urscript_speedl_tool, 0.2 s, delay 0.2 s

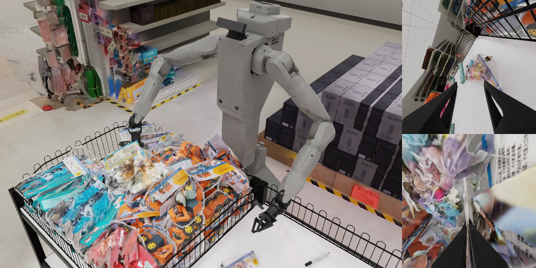R -394 1346 1718, 2 91 -42, -45 38 81, 2. L 260 1312 1117, -69 23 -69, -25 82 52, 53. Camera 1482, 0 56 83, 100 0 0

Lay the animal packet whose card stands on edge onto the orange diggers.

speedl(in_tool([-0.001, 0.002, 0.000, 0.00, 0.00, 0.00]), a=5) # right
rq_move(255) # right
speedl(in_tool([0.011, -0.015, -0.014, 0.00, 0.00, 0.00]), a=5) # left
rq_move(99) # left
